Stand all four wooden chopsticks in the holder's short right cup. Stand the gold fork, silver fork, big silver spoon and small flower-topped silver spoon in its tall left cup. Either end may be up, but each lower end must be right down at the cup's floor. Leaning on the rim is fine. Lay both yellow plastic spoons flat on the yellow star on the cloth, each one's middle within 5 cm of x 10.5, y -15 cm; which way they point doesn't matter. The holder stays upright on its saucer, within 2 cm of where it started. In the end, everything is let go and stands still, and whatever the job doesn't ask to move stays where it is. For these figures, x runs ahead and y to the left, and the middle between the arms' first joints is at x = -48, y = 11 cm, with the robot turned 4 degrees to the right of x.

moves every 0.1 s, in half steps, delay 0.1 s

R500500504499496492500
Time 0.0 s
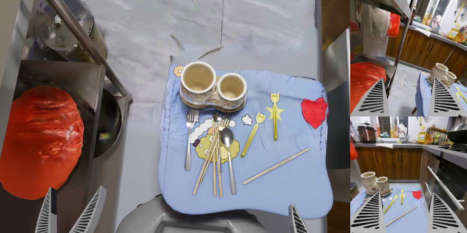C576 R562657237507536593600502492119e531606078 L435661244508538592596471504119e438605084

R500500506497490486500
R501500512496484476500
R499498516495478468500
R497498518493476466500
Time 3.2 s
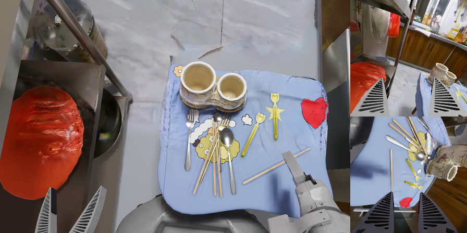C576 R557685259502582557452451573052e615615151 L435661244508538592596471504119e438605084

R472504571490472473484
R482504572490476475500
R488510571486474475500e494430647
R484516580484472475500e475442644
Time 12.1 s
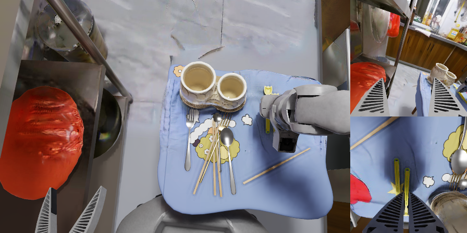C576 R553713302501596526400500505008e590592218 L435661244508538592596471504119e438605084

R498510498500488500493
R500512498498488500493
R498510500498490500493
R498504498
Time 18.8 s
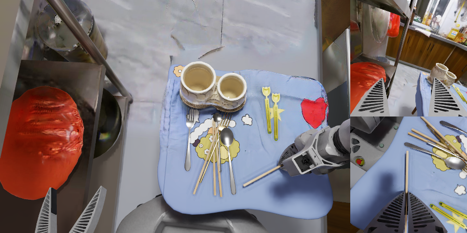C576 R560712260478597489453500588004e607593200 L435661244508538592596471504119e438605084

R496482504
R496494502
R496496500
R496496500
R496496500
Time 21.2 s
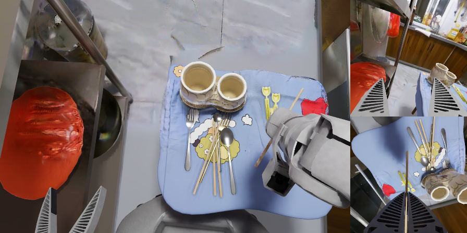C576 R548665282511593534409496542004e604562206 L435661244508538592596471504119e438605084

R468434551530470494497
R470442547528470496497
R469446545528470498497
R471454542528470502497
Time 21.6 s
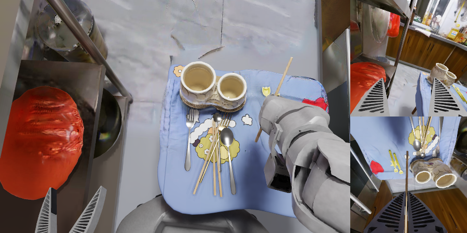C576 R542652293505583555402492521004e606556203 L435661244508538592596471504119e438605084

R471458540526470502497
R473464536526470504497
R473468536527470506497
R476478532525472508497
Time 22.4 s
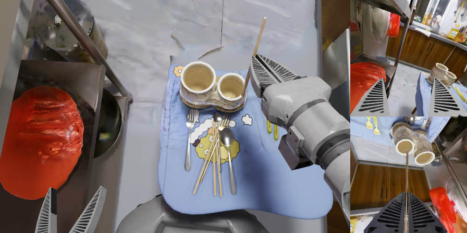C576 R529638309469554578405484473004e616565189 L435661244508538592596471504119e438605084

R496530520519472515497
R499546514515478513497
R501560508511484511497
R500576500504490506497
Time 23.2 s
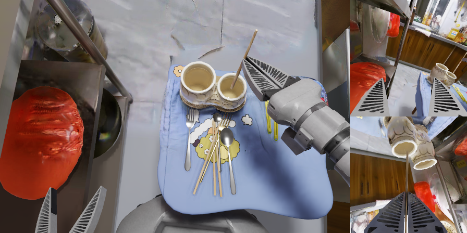C576 R528654314447536577415479451004e616580188 L435661244508538592596471504119e438605084

R499570490
R495566488
R494560495
R493562493
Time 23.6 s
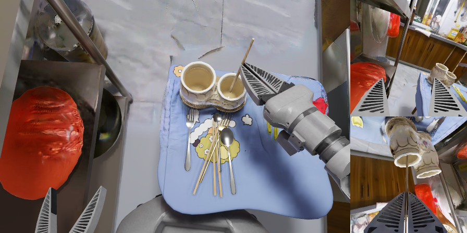C576 R528665314447536577415479451004e614586191 L435661244508538592596471504119e438605084

R493540493
R493532493
R496530494
R495534492
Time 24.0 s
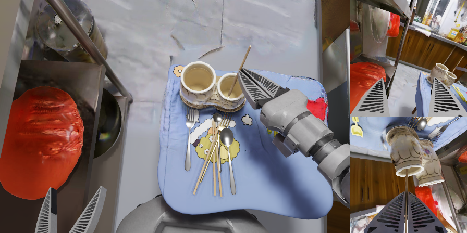C576 R528672314447537577415479451004e613589193 L435661244508538592596471504119e438605084

R494528495
R494524495
R494520495
R496518494
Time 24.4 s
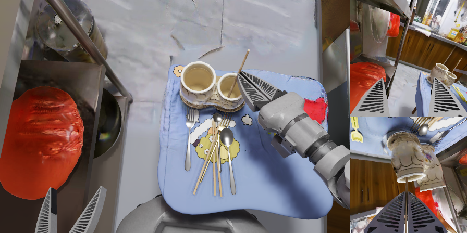C576 R528676314447537576415479451004e612592194 L435661244508538592596471504119e438605084

R496518494
R496518496
R494516495
R496512494
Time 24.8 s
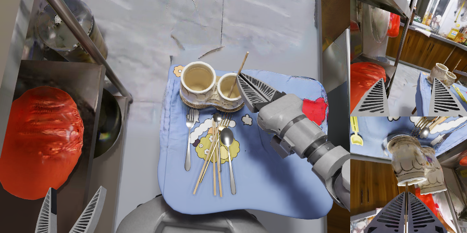C576 R528678314447537576415479451004e611593194 L435661244508538592596471504119e438605084

R496508496
R496506496
R496506496
R498506496
R498506496
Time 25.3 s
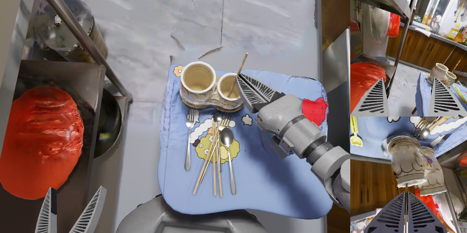C576 R528679314447537576415479451004e611594195 L435661244508538592596471504119e438605084

R498504498
hold
hold
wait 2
R498500498500500500517
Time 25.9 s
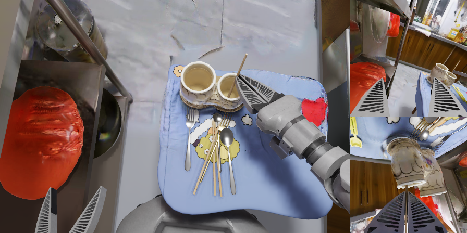C576 R528680314447537576416479451004e611594195 L435661244508538592596471504119e438605084

R498500498500500500517
R505490490500500496513
R513482481
R526468472503498486500
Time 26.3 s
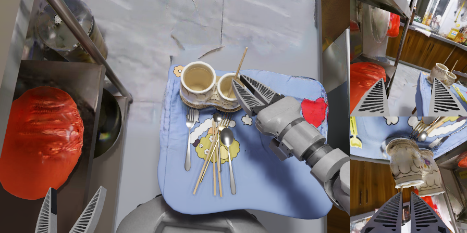C576 R527679312446537576416480450019e612592193 L435661244508538592596471504119e438605084

R535460463504494476500
R531454465506492469500
R528454470509492465500
R519462466509490465500
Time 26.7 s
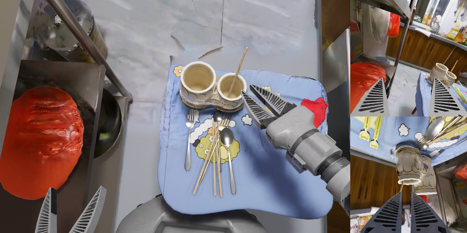C576 R532674303450545574417497445020e617583186 L435661244508538592596471504119e438605084

R515466467507488465500
R509474465505486465500
R503478466505486465500e508476473
R499486464505486463500e505484482
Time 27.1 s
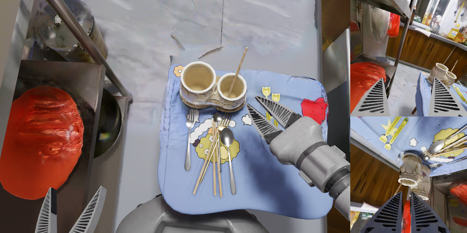C576 R534670294455554571425520437020e619575181 L435661244508538592596471504119e438605084

R499496460505486463500
R493502458503482466500
R487506457503482466500
R485508459503482466500
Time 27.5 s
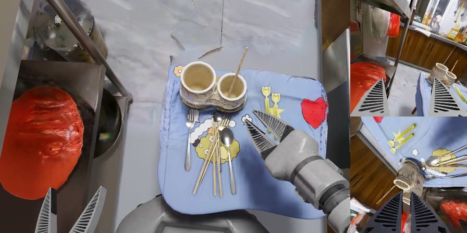C576 R533670286461562568438536431020e619571180 L435661244508538592596471504119e438605084

R480516455501478464500e487486535
R480520455501478464500e481490544
R482534447497480466500
R476536446497478466500
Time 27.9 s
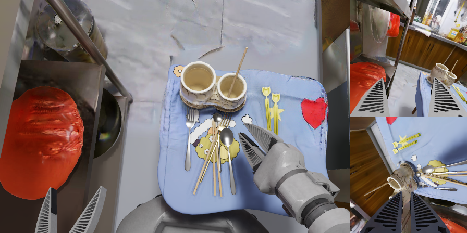C576 R528672278468570564462553424020e615567190 L435661244508538592596471504119e438605084

R474534450497476466500
R474538448495476466500
R474540450495476466500
R474542448495474466500
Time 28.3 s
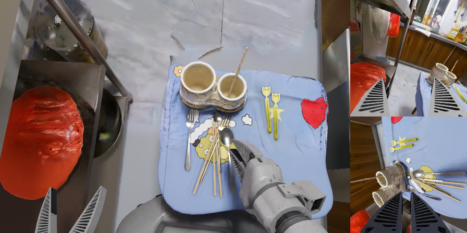C576 R521678269475577559487558419020e605563205 L435661244508538592596471504119e438605084

R474542450495474466500
R474542456493474468500
R475542460493474468500
R477542460493474468500
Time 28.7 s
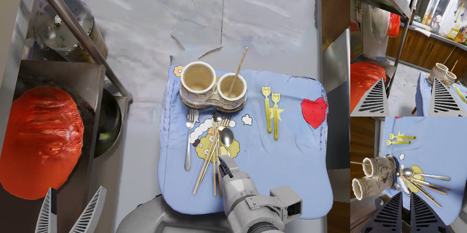C576 R514685261483583553514555418020e589562219 L435661244508538592596471504119e438605084

R475542460493472468500
R477540464492472471500
R477538466490472471500
R478534474492470473500
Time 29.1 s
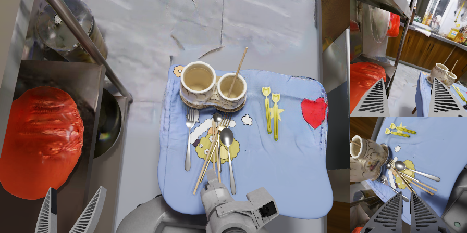C576 R508694253491589545540545420020e570563228 L435661244508538592596471504119e438605084

R478534476492470473500
R480532478490470475500
R478530482490468477500
R485526487490470477500
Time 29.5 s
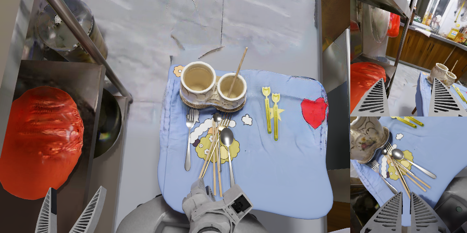C576 R503701247498593536563529428020e554563231 L435661244508538592596471504119e438605084

R485522491492470479500
R492512499497482488500
R494510498495482490500e484498497
R496514500493478487500e486500499
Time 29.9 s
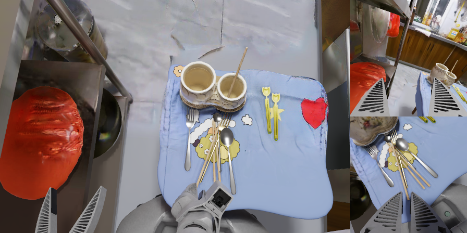C576 R500706244503595531578517440020e543560230 L435661244508538592596471504119e438605084

R498512498493482489500
R498512498493482491500
R500508502495482490500
R500506504495482490500e500506502
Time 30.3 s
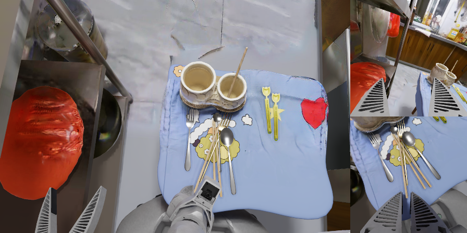C576 R498709242506596526587508451020e540560229 L435661244508538592596471504119e438605084

R500504506497486492500e512514505
R504510502496490494500
R502512500496488494500
R504510504496488494500
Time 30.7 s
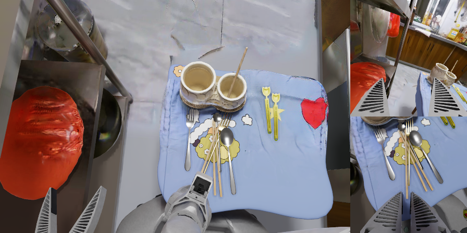C576 R498710243508597524592502461020e540561230 L435661244508538592596471504119e438605084

R502502504498494496500e510512503
R505498508e514512505
R504500504
R506500504
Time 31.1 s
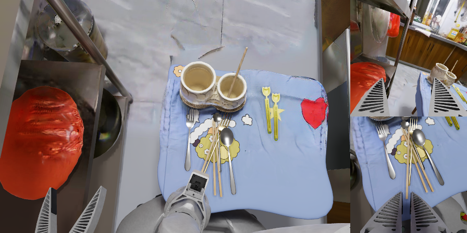C576 R498711243509597523594499465020e540562230 L435661244508538592596471504119e438605084

R504498506
R504498506
R504500504
hold
hold
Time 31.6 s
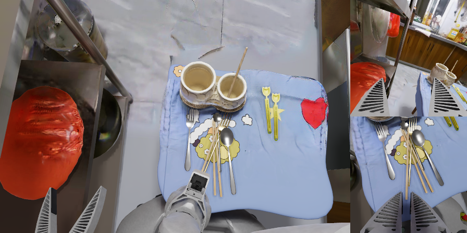C576 R498711243510597523594499465020e541562230 L435661244508538592596471504119e438605084

hold
R502506500
R502512500
R498512500
R496510502e516528505
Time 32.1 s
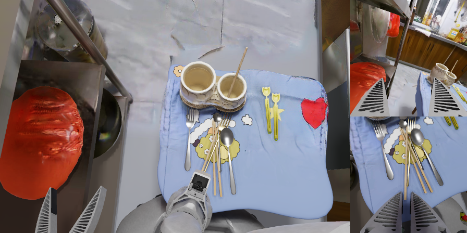C576 R499712243510597523593499464020e541563230 L435661244508538592596471504119e438605084

R496510502e521532506
R500514496
R498512496
R498506500
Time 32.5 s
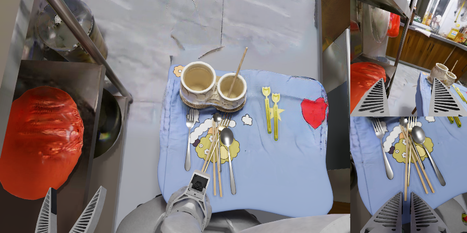C576 R499715243510597523594499465020e543568231 L435661244508538592596471504119e438605084

R498502502
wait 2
R498500502
R498498502
R498498502502498500481
R498500502502498500481
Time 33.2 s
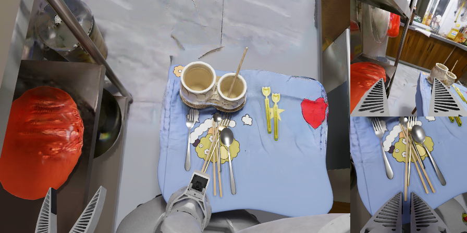C576 R499715243510597523594499465012e543568231 L435661244508538592596471504119e438605084

Re506506502
Re508506501
hold
R498490496
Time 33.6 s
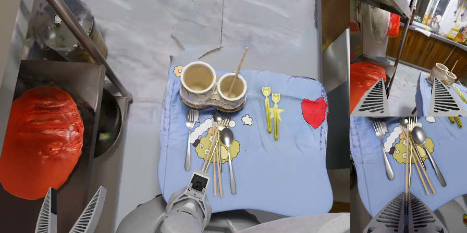C576 R499715243510597524594499465005e544569231 L435661244508538592596471504119e438605084

R500482494
R502460498
R500442496
R502460504
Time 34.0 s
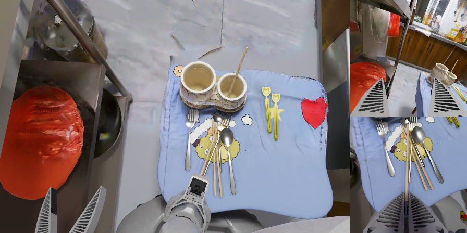C576 R498710240509597523594499466005e544566231 L435661244508538592596471504119e438605084

R505484510e512494501
R504494506
R500498504
hold
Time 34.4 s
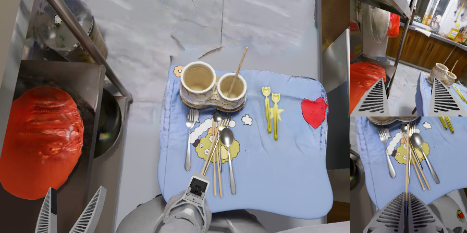C576 R498707241510597524594499465005e545563231 L435661244508538592596471504119e438605084

hold
hold
hold
hold
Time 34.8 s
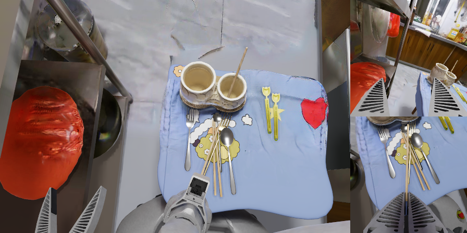C576 R498707241510597524594499465005e546563231 L435661244508538592596471504119e438605084

hold
R500478504502510504496
R503456508505518510496
R510444521511526515496
R512440529513532517496
